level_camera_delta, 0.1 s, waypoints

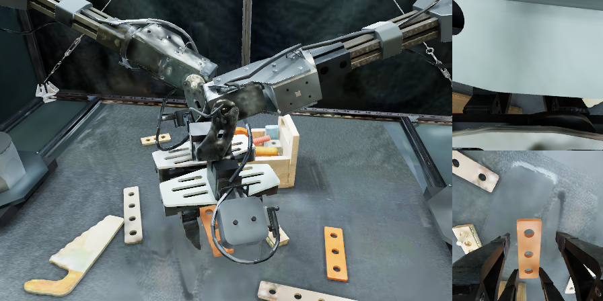R -11 393 363, -2 100 0, -95 -2 -30, 52. L -30 403 440, 1 100 -1, -93 1 -37, 30. Camera 480, 0 55 83, 100 0 0

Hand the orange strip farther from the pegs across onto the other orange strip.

R504511500501500497499 L500499499500500500487
